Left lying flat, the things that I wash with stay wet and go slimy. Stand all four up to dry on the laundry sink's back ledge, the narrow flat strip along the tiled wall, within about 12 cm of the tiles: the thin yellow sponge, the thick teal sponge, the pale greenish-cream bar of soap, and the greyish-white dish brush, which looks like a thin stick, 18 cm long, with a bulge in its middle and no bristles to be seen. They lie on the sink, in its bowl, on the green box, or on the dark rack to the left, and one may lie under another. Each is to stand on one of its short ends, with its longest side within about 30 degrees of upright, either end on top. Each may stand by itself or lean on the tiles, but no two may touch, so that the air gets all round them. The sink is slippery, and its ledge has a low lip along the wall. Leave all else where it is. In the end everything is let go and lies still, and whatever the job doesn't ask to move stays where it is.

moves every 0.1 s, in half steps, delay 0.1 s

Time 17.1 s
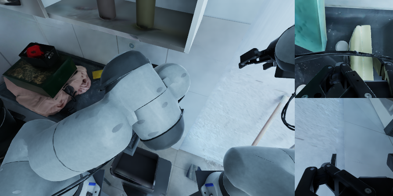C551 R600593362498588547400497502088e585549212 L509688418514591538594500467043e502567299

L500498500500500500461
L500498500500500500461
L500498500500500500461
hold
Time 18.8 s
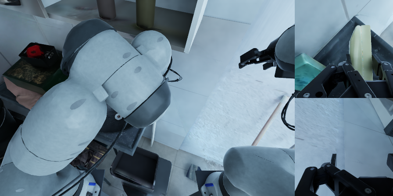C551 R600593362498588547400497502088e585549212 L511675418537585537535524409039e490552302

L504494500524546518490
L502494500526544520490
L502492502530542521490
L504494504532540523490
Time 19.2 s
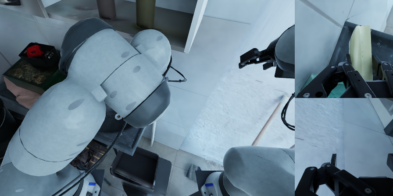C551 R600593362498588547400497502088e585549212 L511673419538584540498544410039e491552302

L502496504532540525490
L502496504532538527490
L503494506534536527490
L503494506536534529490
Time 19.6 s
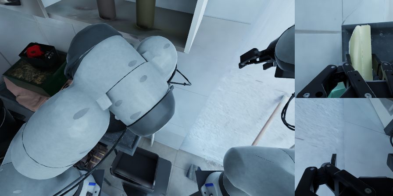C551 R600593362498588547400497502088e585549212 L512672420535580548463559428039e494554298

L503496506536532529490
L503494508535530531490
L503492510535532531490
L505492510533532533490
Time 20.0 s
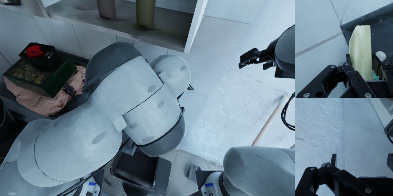C551 R600593362498588547400497502088e585549212 L513671421531574559434562457039e500560292

L505492508531532535490
L505492510529530537490
L507490511527532537490
L507492511525534538490
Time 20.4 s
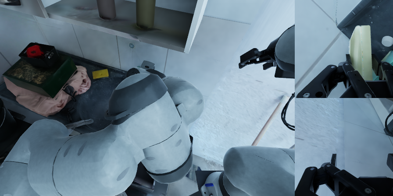C551 R600593362498588547400497502088e585549212 L514669423526568568412546487039e508571283

L505492512521534538490
L509496513517536540490
L511496513513538539490
L509500515507534535490
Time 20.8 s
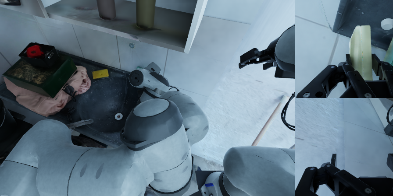C551 R600593362498588547400497502088e585549212 L515669425525566571403518517039e512581278

L509500515503530532490
L513508517500524526490
L512516521498518522490
L508524523499510512490
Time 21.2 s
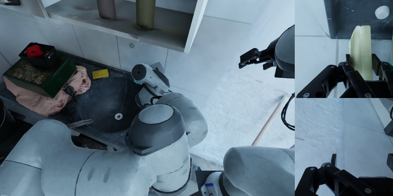C551 R600593362498588547400497502088e585549212 L517670428524570567407497537039e513586279

L508526521
L507516511
L504504504
hold
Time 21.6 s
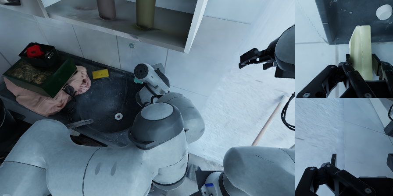C551 R600593362498588547400497502088e585549212 L518674431524572566408494539039e513590283

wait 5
L502504500
L504508502
L506512503
L506512505
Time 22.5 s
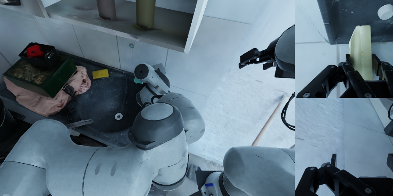C551 R600593362498588547400497502088e585549212 L519674431524571566408494539039e514590283

L503512506
L502510504
L500510504
L498510504
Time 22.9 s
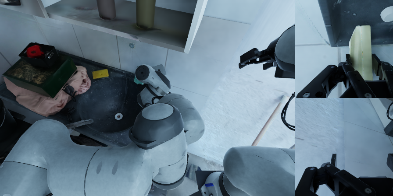C551 R600593362498588547400497502088e585549212 L519676431524571566408494539039e514591283

L500510504
L500510504
L500508502
L500508502
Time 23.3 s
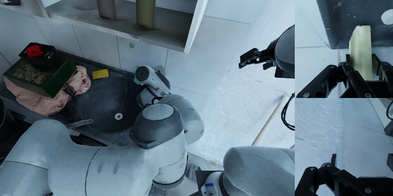C551 R600593362498588547400497502088e585549212 L519677431524571566408494539039e514592283

L500500500
hold
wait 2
L500500500500500500519
L500500500500500500519
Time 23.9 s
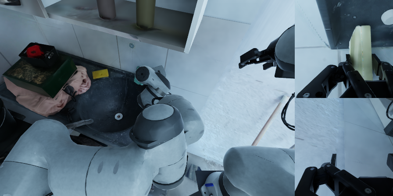C551 R600593362498588547400497502088e585549212 L519677431524571566408494539039e514592283

L500500500500500500519
L500500500500500500513
hold
hold
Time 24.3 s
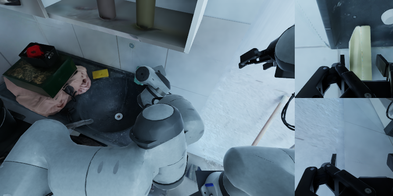C551 R600593362498588547400497502088e585549212 L519677431524571566408494539058e514592283

hold
L494490481500500500529
L485478465500500500529
L469464441500502500527
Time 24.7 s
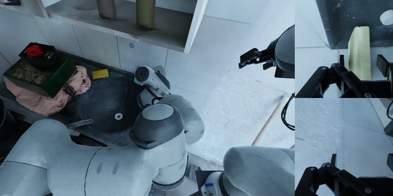C551 R600593362498588547400497502088e585549212 L518676430523571566408494539065e514590282

L458458432500506500518
L421482457495518506508
L395504487493528511500
L379526527491530515500
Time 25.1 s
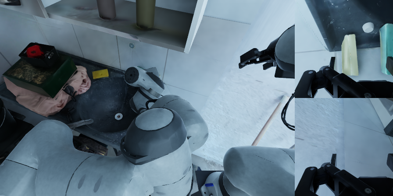C551 R600593362498588547400497502088e585549212 L507671419526573563412491547087e512582275

L390534542490530517500
L402536545488528521500
L400536543486528523500
L399528547484526525500
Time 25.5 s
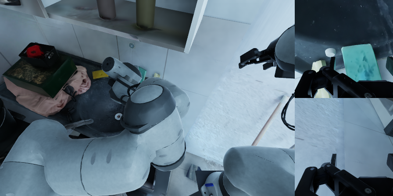C551 R600593362498588547400497502088e585549212 L483678426527582551426484565087e510583293

L397524549484524527500
L397518549481522530500
L398514545479522530500
L398502545475520530500
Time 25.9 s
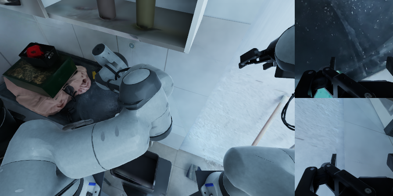C551 R600593362498588547400497502088e585549212 L461682435517592536443479579087e504588311

L394494545473518530500
L398484543471518530500
L402478540471516528500
L415476535472512524500
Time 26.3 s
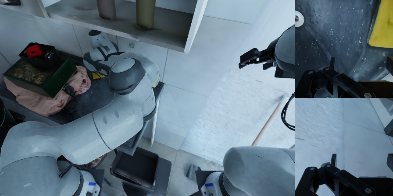C551 R600593362498588547400497502088e585549212 L439680443500598517459484590087e493591327

L423474531472510520500
L439490527476508516500
L450502524479506512500
L475522514489504507500
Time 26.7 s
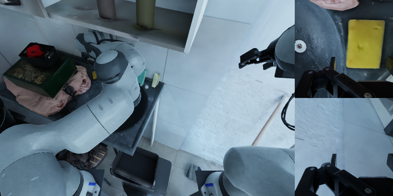C551 R600593362498588547400497502088e585549212 L424676448488599500467496594087e480593339

L493530509
L502520502e496496502
L502508500e496492502
hold
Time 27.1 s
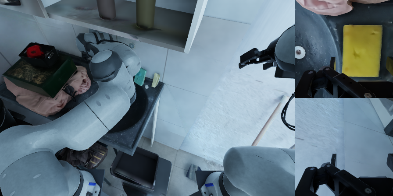C551 R600593362498588547400497502088e585549212 L422680450485599498469498595087e476595342

hold
L500506498
L500504498
hold
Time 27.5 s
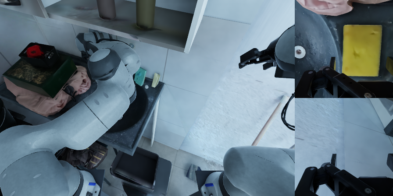C551 R600593362498588547400497502088e585549212 L422680450486599498468498595087e475594342

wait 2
L499508506498498502500
L497516512
L495528514
L491536509
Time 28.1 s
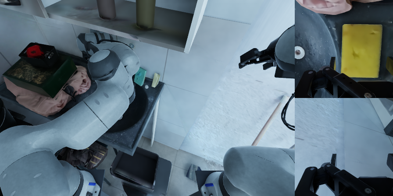C551 R600593362498588547400497502088e585549212 L422682451484599496468498595087e474596343

L493534505
L498532504e487498507
L498522502e488490505
L498514502
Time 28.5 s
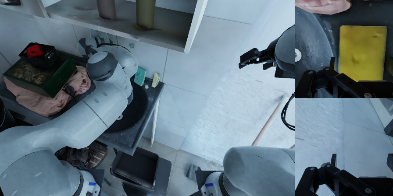C551 R600593362498588547400497502088e585549212 L420689451484599496468499595087e472598344

L498504502
hold
hold
hold
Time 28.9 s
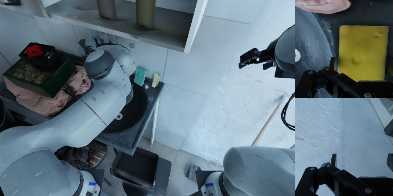C551 R600593362498588547400497502088e585549212 L420690452485599496468499595087e471597345

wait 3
L500500500500500500460
L500500500500500500460
L500498500500500500460
L500498500500500500460
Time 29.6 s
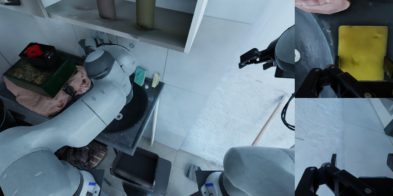C551 R600593362498588547400497502088e585549212 L420690452485599496468498595072e471597345

L500502498500500500460
L500500498500500500460
L500500498500500500460
hold
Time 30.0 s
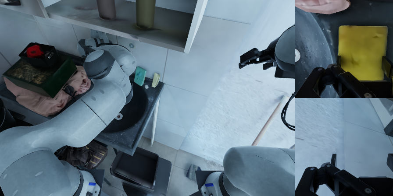C551 R600593362498588547400497502088e585549212 L420690452485599496468498595069e471597345

L500478500
L502458500
L514452495511492507490
L527466490523486512490
L544492482539480513490
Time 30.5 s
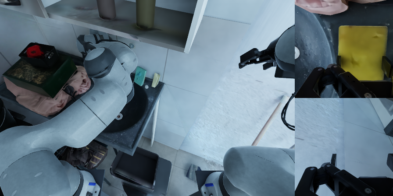C551 R600593362498588547400497502088e585549212 L421683452482598501464493593069e475594342

L550502478545474508490e600488418
L544498480548474500490e579480425
L550496482547476492490
L549490486546478482490
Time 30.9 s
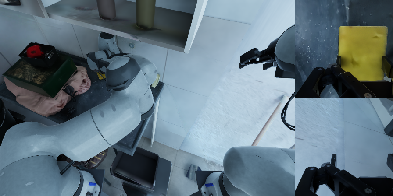C551 R600593362498588547400497502088e585549212 L432682449476593528449463578069e493592327

L552490484544480476490
L551484488543486470490
L547478492541488466490e498438480
L547474496538490461490e489438489
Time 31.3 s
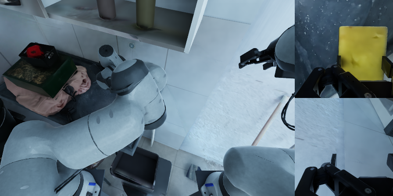C551 R600593362498588547400497502088e585549212 L442680446486584553431453556069e499585318

L546470500536492459490
L544468504534494455490
L544468502532496455490
L544466506528498454490
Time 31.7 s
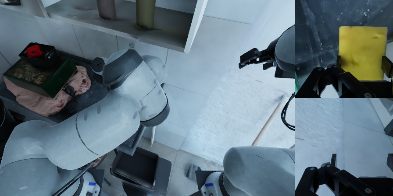C551 R600593362498588547400497502088e585549212 L452675446506569572415466540069e498576315

L543464512524498452490
L539472517520500456490
L534480521516502459490
L532502529511504471490
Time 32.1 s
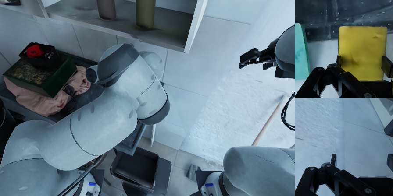C551 R600593362498588547400497502088e585549212 L460669448524553581407490535069e497572315

L527514535508504481490
L517522534505502490490e477508536
L512522527e477504530
L503506516
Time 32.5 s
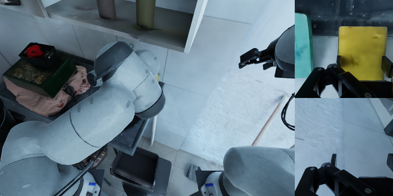C551 R600593362498588547400497502088e585549212 L465673453532546583407500536069e494574320

L501494510
L502496502
L502494502
L502494504
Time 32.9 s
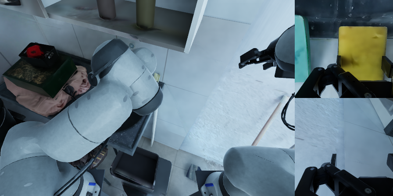C551 R600593362498588547400497502088e585549212 L465674454532546583407500536069e492573322

L502494504
L502496502
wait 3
L500504502
L500510504
L500516504
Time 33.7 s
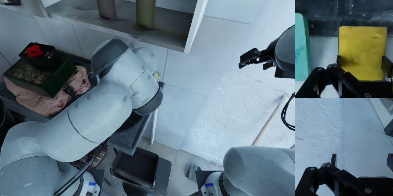C551 R600593362498588547400497502088e585549212 L465674455532545583407500536069e492573322

L499518506e487500515
L499514506e482494517
L499508506
L500506504
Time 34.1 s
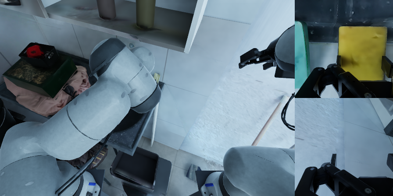C551 R600593362498588547400497502088e585549212 L465677455532545583407500536069e490574324

L502510502
L502510502e491498507
L500506504e489496507
L500504502
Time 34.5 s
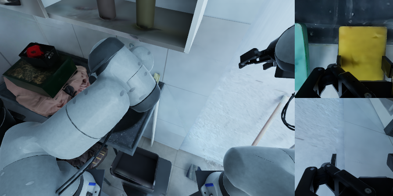C551 R600593362498588547400497502088e585549212 L465677455532545583407500536069e490573324

L500504502
L500504502
L500504502
L500504502
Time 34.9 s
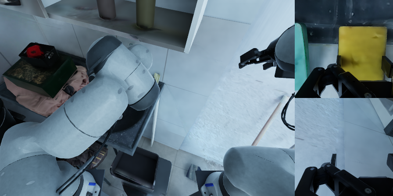C551 R600593362498588547400497502088e585549212 L465677455532545583407500536069e489573325

L500504502
L500504500500500500519
L502504500500500500519
L502504500500500500519
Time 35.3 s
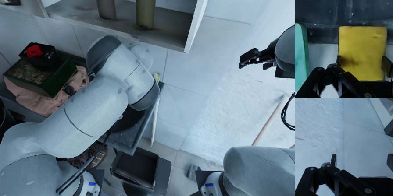C551 R600593362498588547400497502088e585549212 L465677455532545583407500536072e489573325

L500502500500500500513e494494503
Le494492503
hold
hold
